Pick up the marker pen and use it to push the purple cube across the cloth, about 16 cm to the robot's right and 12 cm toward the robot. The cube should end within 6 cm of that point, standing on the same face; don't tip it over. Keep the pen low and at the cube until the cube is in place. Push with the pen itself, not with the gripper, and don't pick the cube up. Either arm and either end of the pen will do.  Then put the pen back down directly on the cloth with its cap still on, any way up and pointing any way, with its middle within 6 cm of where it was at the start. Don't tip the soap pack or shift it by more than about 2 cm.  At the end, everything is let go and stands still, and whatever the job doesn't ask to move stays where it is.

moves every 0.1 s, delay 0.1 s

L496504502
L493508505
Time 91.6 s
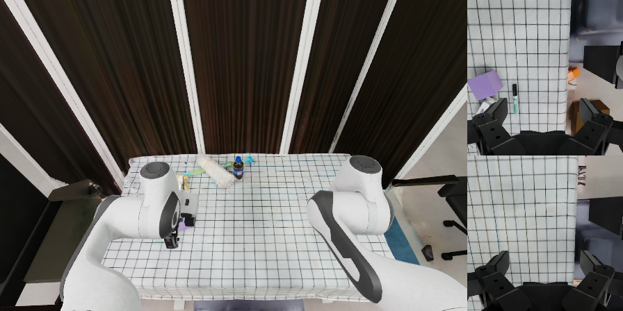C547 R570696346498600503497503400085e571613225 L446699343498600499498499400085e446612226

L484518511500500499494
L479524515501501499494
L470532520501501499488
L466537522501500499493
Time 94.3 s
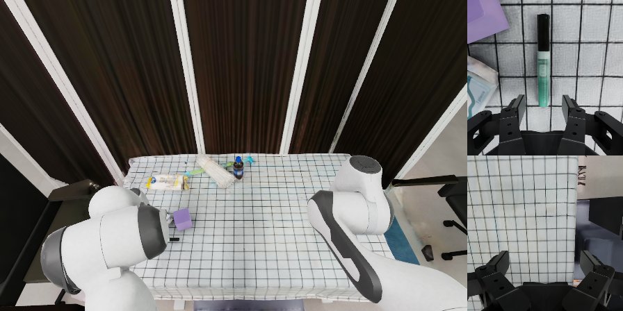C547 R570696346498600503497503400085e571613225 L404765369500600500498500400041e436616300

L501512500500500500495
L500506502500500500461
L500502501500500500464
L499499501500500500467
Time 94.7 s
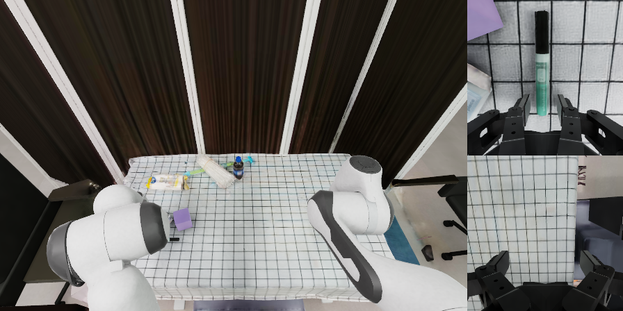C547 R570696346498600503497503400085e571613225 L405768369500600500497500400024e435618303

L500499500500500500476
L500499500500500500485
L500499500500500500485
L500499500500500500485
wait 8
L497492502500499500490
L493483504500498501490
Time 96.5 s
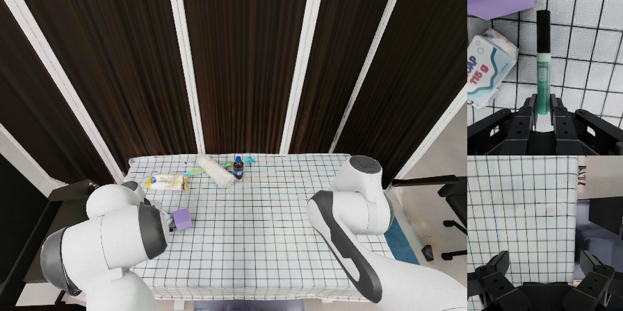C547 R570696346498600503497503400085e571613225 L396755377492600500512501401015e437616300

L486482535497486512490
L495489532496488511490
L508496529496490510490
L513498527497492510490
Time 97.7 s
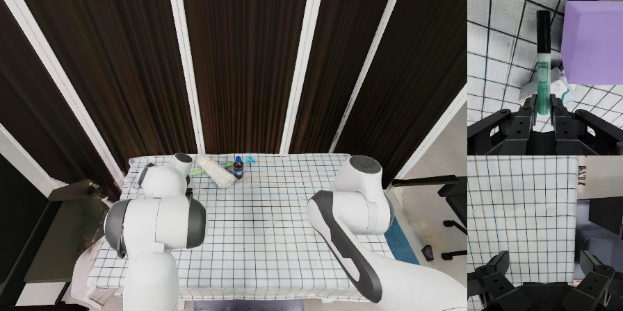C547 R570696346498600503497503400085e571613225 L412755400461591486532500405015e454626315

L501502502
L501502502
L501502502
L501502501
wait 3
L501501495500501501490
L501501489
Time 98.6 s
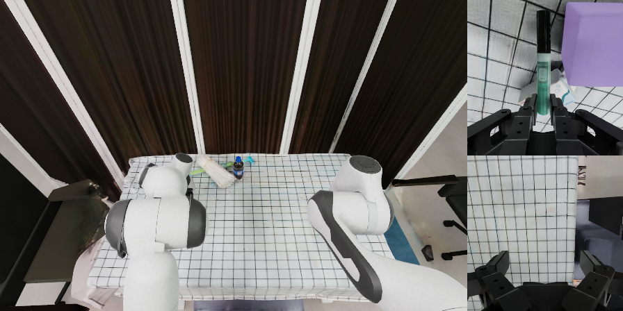C547 R570696346498600503497503400085e571613225 L412755399460591487531500405015e454626314

L502500485500498500490
L501498485501495500490
L501498483500489500490
L504500479500485500490
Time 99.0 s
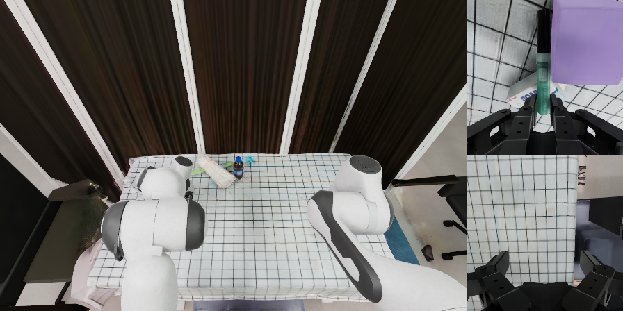C547 R570696346498600503497503400085e571613225 L413755393461591484539500408015e454624312

L507499474500482500490
L509498471500479500490
L513499468499479500490
L516499470500480499490
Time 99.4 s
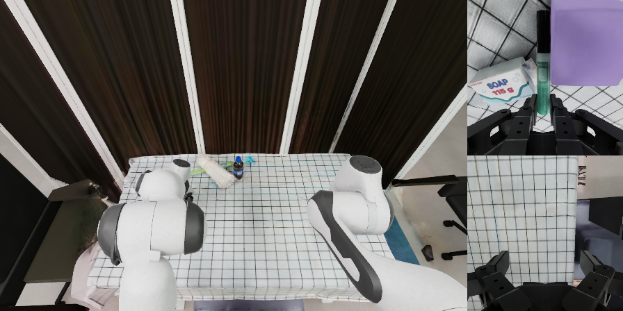C547 R570696346498600503497503400085e571613225 L416755382467590473564500423015e454622309

L520499471500482500490
L522499471500484499490
L524498475500486500490
L526500476500488500490
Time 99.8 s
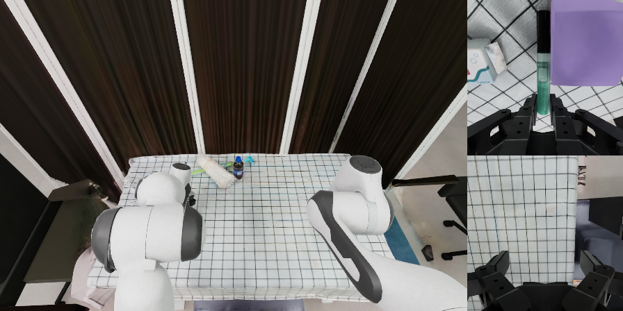C547 R570696346498600503497503400085e571613225 L425755370475591466581500441015e454618304

L527499478500490500490
L528499479500490499490
L529499480500491499490
L529499480500493500490
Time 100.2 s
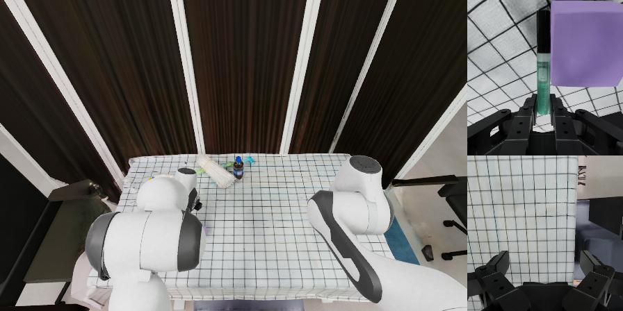C547 R570696346498600503497503400085e571613225 L435755362480591463589500454015e455616299

L531500482500494500490
L531499483500494500490
L530499485500495499490
L530499485500495499490
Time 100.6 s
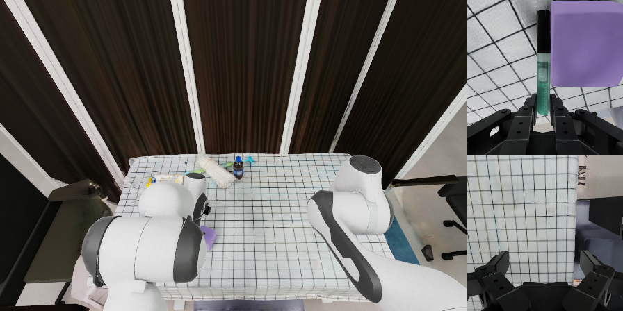C547 R570696346498600503497503400085e571613225 L448755355483591462592501461015e456614295

L526500487500496500490
L520500490499497500490
L513499494
L509499496
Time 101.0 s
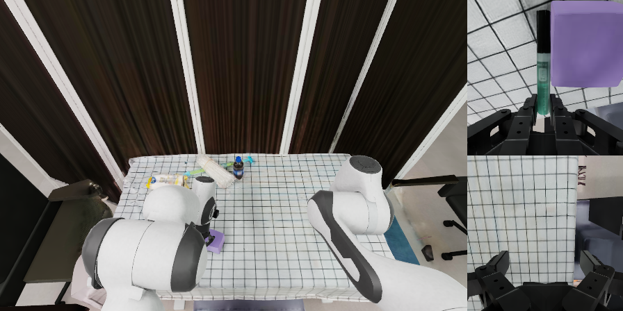C547 R570696346498600503497503400085e571613225 L456755351485590460594500465015e457613293

L504499498
L503499498
L501499499
hold
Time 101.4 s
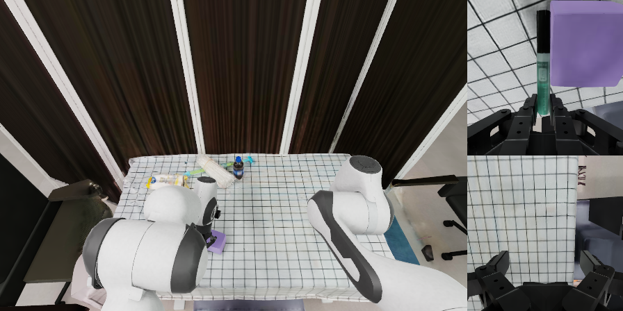C547 R570696346498600503497503400085e571613225 L457755351485590460594500465015e456613293

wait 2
L493499502
L484499505
L468499509505504498490
L458500511510508496490
L456501508515510494490
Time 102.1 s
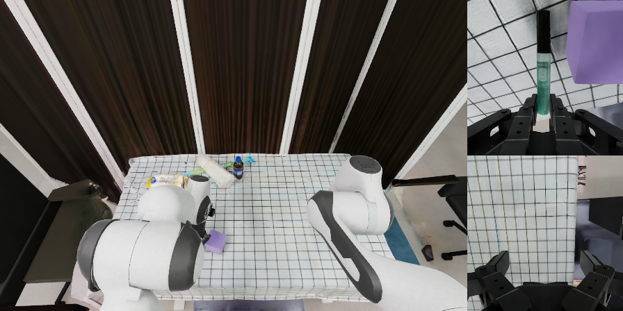C547 R570696346498600503497503400085e571613225 L447755355486593467592500460015e453612291

L458502506516512492490
L460504508516513491490
L460506508516513491490
L454509508513511492490
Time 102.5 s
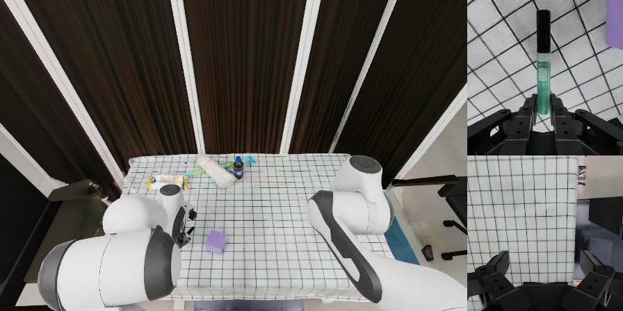C547 R570696346498600503497503400085e571613225 L429756358494599491583500445015e445609286

L451513508510509493490
L455518508505504496490
L464522509
L482520507
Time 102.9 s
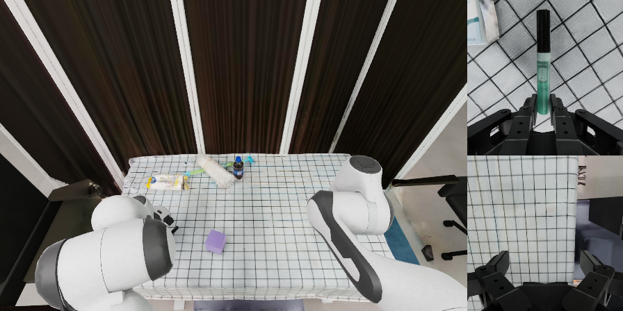C547 R570696346498600503497503400085e571613225 L411762360500600500579500439015e442612292

L489517506
L495512502
L498510501
L499506501
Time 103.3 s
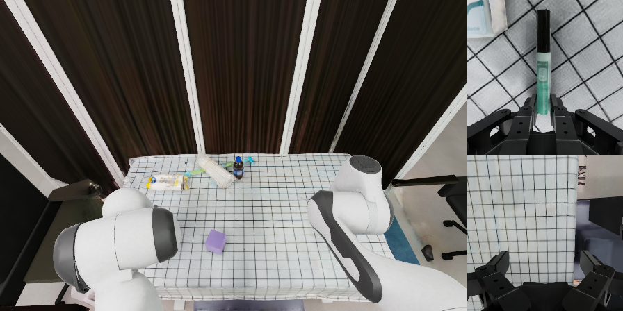C547 R570696346498600503497503400085e571613225 L408767361500600500579500439015e442615299

L499503502
L499501502
hold
hold
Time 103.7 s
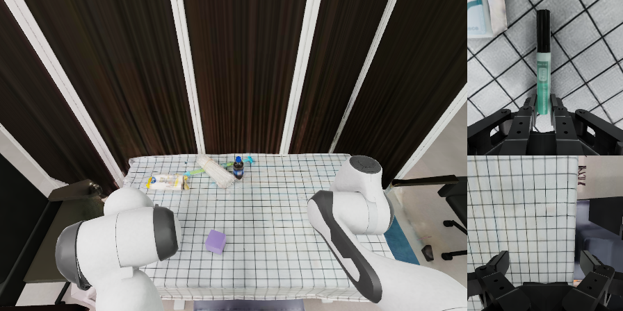C547 R570696346498600503497503400085e571613225 L408768361500600501579500439015e442616300

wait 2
L499499500500501500540
L500498500500500500540
L500496500500500500540
L500494500499500500540
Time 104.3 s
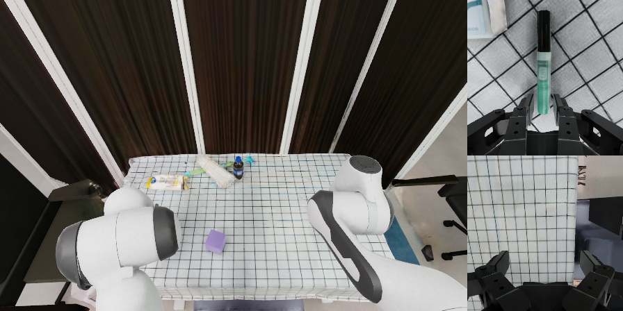C547 R570696346498600503497503400085e571613225 L408768361500600501579500439034e442615299

L500486499499500500540
L500480499500500500540
L501466499500500500534
L501458497499500500525
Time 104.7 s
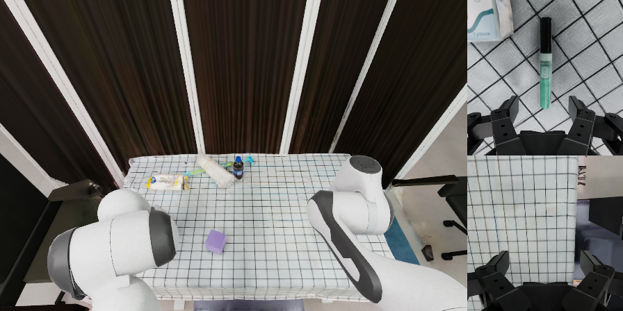C547 R570696346498600503497503400085e571613225 L408760362500600501579500439069e441612292

L501456498499500501516
L500461497500500501507
L500476497
L501485497
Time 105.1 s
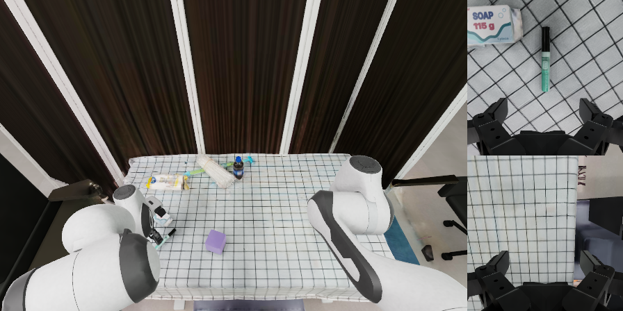C547 R570696346498600503497503400085e571613225 L408744362500600501579501439085e438607278

L500495498
hold
hold
hold
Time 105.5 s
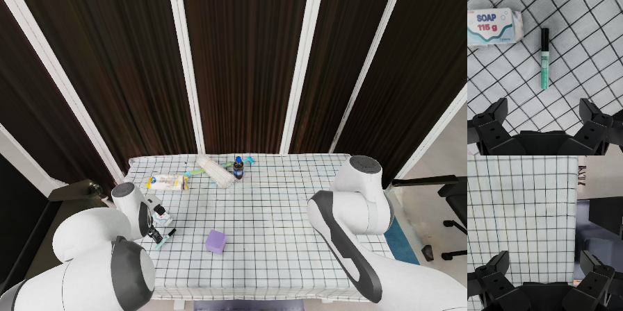C547 R570696346498600503497503400085e571613225 L408743361500600501579501439085e437607275

hold
hold
hold
hold
hold
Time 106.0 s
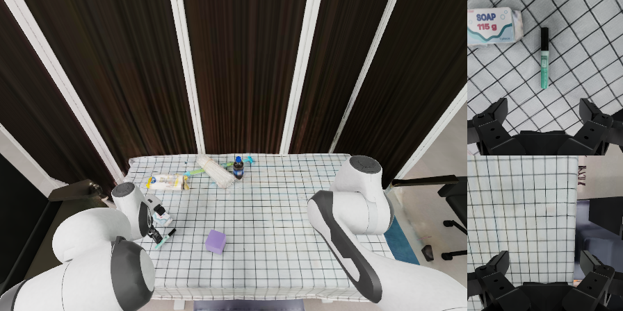C547 R570696346498600503497503400085e571613225 L408743361499600501579501439085e437607275

hold
hold
hold
hold
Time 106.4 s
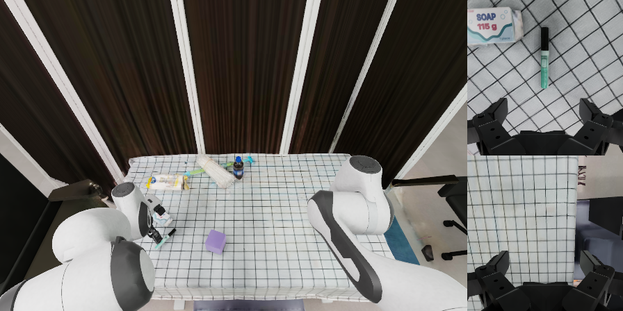C547 R570696346498600503497503400085e571613225 L408743361499600501579501439085e437607275

hold
hold
hold
hold
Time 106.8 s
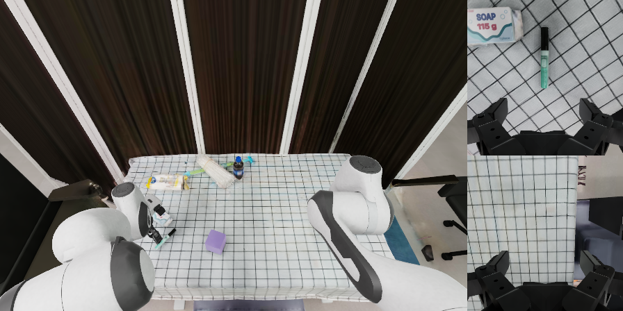C547 R570696346498600503497503400085e571613225 L408743361499600501579501439085e437607274

done
